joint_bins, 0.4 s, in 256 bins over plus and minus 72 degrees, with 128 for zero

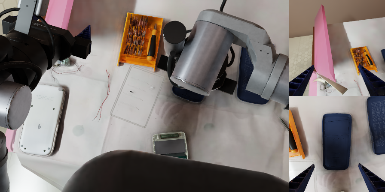R joints -75 -35 72 -91 -60 80 -3, 406 -71 60, 25 -5 -97, -21 -98 0, 103. L joints -8 8 8 -137 15 83 93, 441 219 188, 80 -13 -58, -16 -99 0, 103. Camera 127 1 852, 27 4 -96, 16 -99 0

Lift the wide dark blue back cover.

128 129 128 131 128 128 129 255 128 128 128 128 128 128 128 255
